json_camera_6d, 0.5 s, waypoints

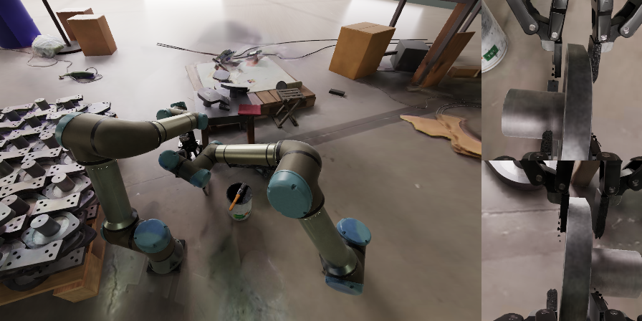R -246 74 1047, 8 24 97, 97 -25 -2, 29. L -253 11 1103, 21 94 27, -98 22 0, 28. Camera 954, 0 -71 -71
{"right": {"position": [-0.246, 0.074, 1.047], "rotation": [-0.236, -0.937, 0.256, 0.969, -0.248, -0.015], "gripper": 0.029}, "left": {"position": [-0.253, 0.011, 1.103], "rotation": [0.060, 0.261, -0.964, -0.976, 0.216, -0.002], "gripper": 0.028}}

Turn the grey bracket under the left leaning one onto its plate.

{"right": {"position": [-0.253, 0.070, 1.031], "rotation": [-0.270, -0.928, 0.255, 0.953, -0.296, -0.065], "gripper": 0.028}, "left": {"position": [-0.267, -0.002, 1.100], "rotation": [0.025, 0.268, -0.963, -0.963, 0.263, 0.048], "gripper": 0.028}}
